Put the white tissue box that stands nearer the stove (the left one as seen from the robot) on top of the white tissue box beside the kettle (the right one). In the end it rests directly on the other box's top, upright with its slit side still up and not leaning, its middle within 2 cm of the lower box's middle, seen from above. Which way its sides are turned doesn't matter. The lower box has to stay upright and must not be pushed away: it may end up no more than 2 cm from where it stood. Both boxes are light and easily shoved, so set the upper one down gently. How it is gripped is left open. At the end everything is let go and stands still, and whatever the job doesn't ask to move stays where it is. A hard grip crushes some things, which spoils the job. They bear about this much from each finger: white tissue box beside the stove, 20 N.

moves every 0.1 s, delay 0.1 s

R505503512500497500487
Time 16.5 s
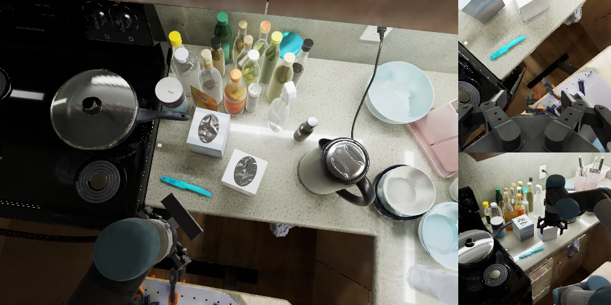C578 R466669237499600498564499424085

R509506525500494500487
R515511542500491500488
R517513549500489500500
R519514554500488500500
R519514553500487500500
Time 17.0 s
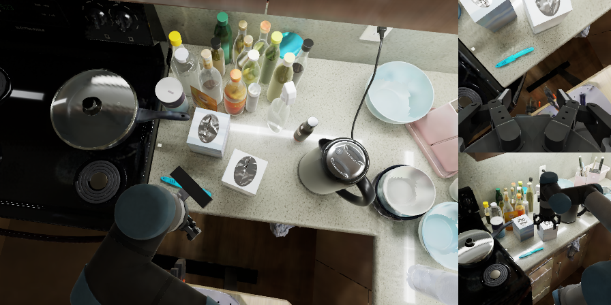C578 R472673255499600498574499433072

R519514553500487500500
R519515553500487500500
R519515554500488500500
R519515553500488500500
R519515553500488500500
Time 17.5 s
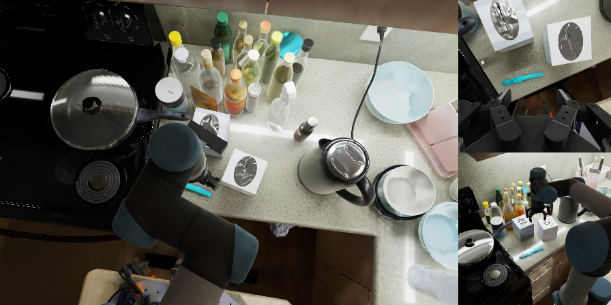C578 R480679277500600499585499447072

R519516553500487500500
R518520553500487500500
R518523552500487500500
R516530547500488501500
R515535543500488501500
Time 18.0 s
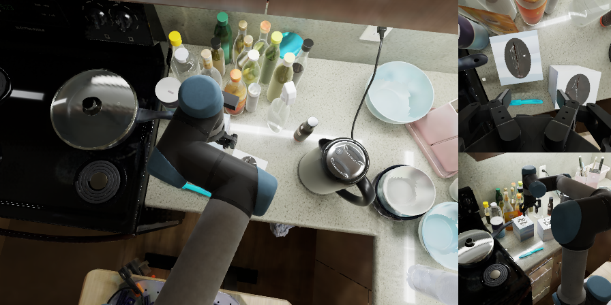C578 R489687301500600499593500464072

R509536529500490500500
R505534517500491500500
R501521505500495500500
R500511501
R499503499
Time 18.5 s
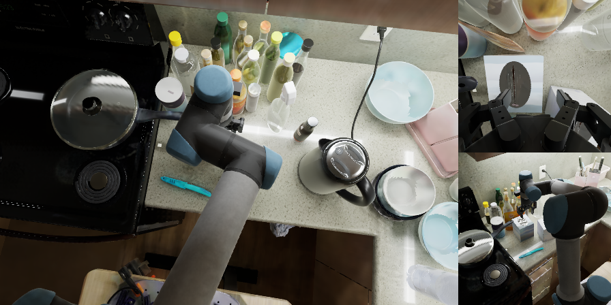C578 R493699311500600500597500477072

R499503498
R499503499
R499503499
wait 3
R502513500
R504526501
R504533501
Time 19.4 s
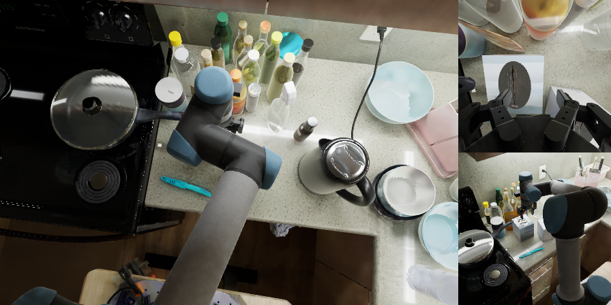C578 R493702311500600500597500477072

R503530501
R502527500500501500460
R502525500500501500460
R502516499500501500460
R502507499500500500470
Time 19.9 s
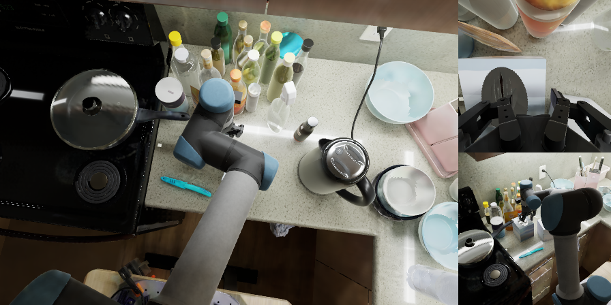C578 R493715312500600500597500477038

R502501499500500500486
R501500500500500500495
hold
hold
R503493499
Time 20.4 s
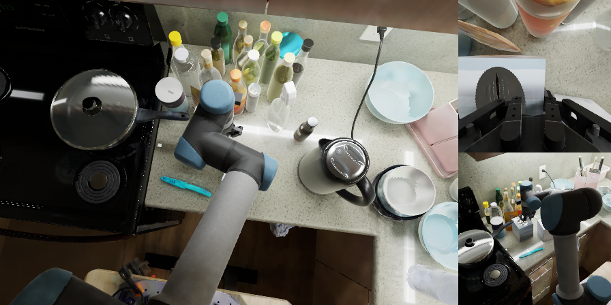C578 R493715311500600500597500477024

R503485497
R505469496
R505457495
R505444496
R504440497
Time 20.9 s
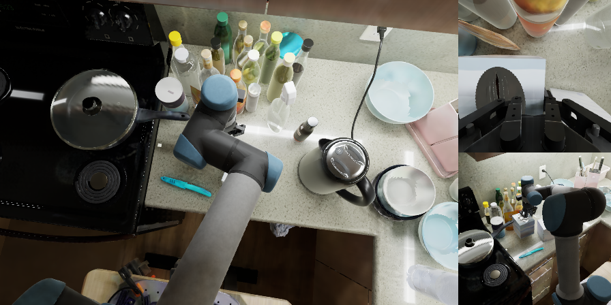C578 R495705310500600499597500477024

R503437498
R503438498
R502447498
R502456499
R501475499
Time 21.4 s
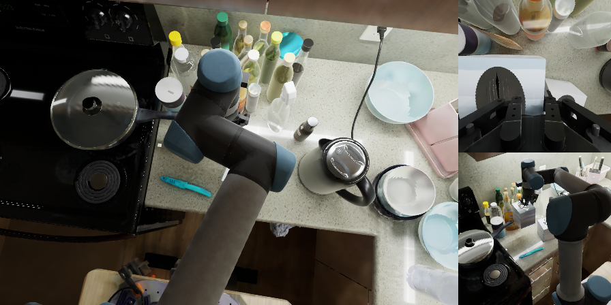C578 R496679309500600499597500477024

R501486500
R501495500
R501495500
R500496499
R500496499
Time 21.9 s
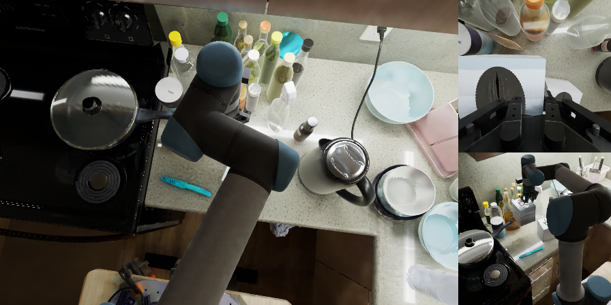C578 R496677309500600499597500477024

R500497500
hold
hold
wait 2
R507500491
R514500483
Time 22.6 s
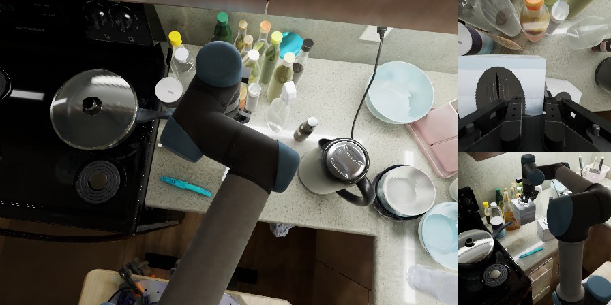C578 R497676308500600500597500477024

R525500470
R530500465
R535500459
R535500459
R535500458
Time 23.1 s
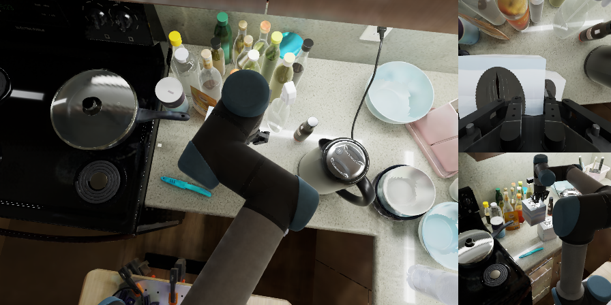C578 R510676292500600500597500477024

R535500459
R529504466
R523508473
R512512486
R506512493
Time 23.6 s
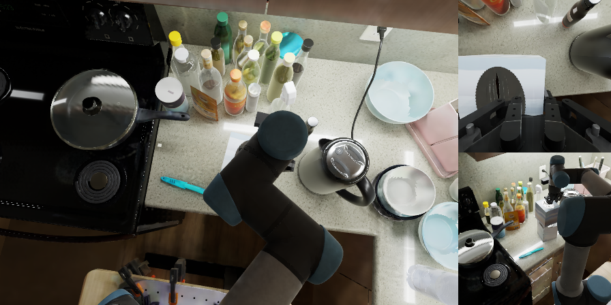C578 R522678278500600500597500477024

R501513499
R500514499
R500514500
R500514500
R500511500
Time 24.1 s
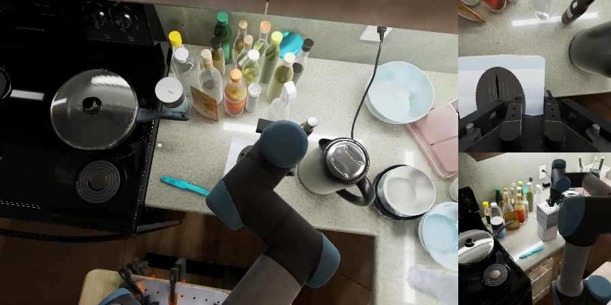C578 R522682278500600500597500477024

R500507500
R500504500
R500504500
R500504500
R500504501
R500503501
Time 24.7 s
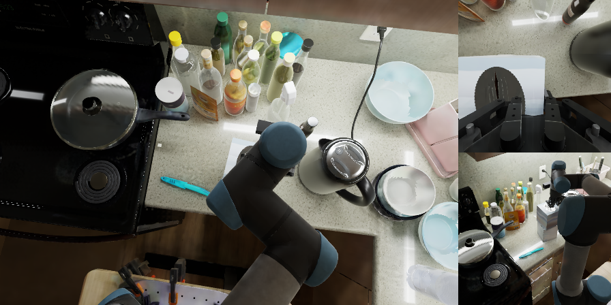C578 R522683278500600500597500477024

hold
hold
hold
R500501500500500500540
R500501500500500500540
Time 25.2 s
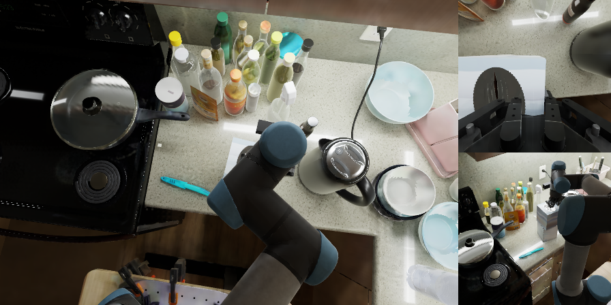C578 R522684278500600500597500477025

R500501500500500500540
R500500500500500500533
R500493500500500500520
R500485500500500500506
R500469500
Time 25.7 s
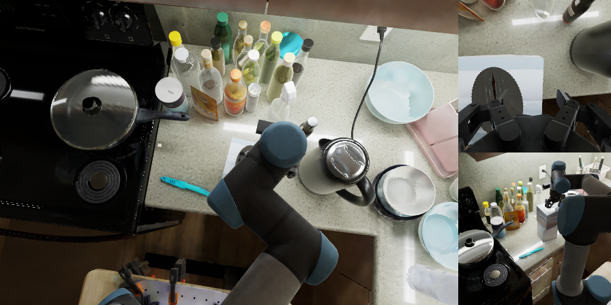C578 R522683278500600500597500477072

R500458500
R495450491
R490449482
R487460475
R487470476
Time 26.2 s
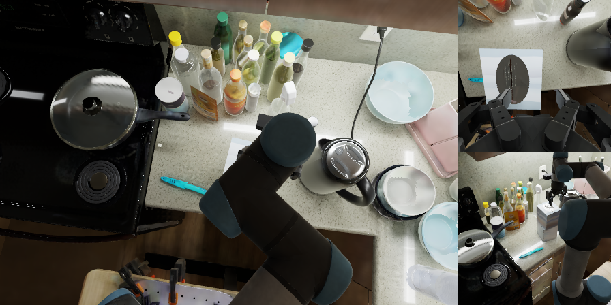C578 R520666274499600499597500477072

R492485484
R496492493
R500498498
R500498499
R500497499
R500497499
R500498499
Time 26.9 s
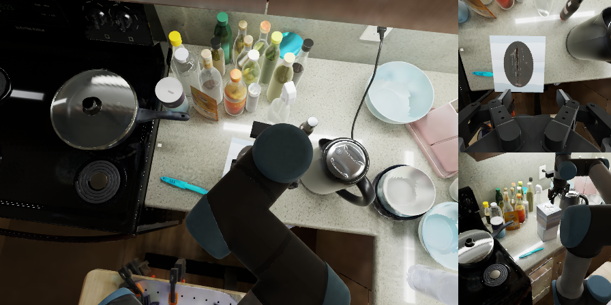C578 R517661269500600500597500477072

hold
hold
hold
hold
hold
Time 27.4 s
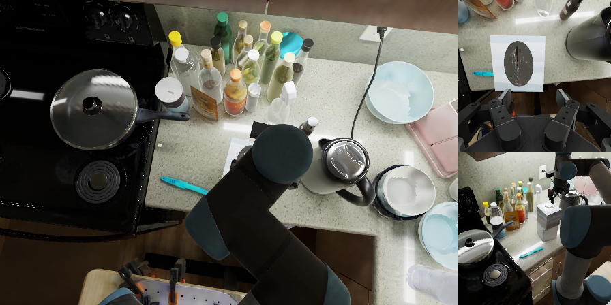C578 R517661269500600500597500477072

hold
hold
hold
hold
hold
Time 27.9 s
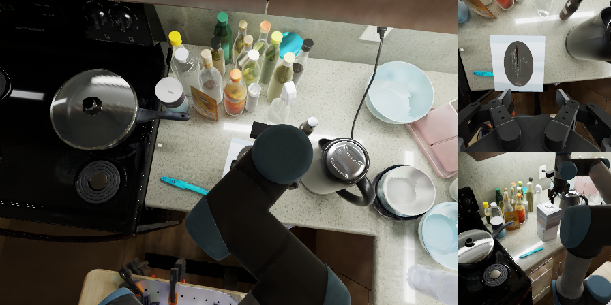C578 R517660269500600500597500477072

hold
hold
hold
hold
hold
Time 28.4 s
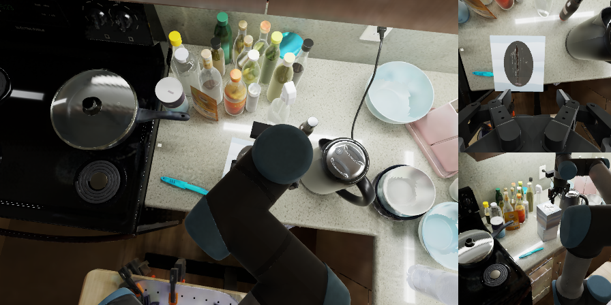C578 R517660269500600500597500477072

done
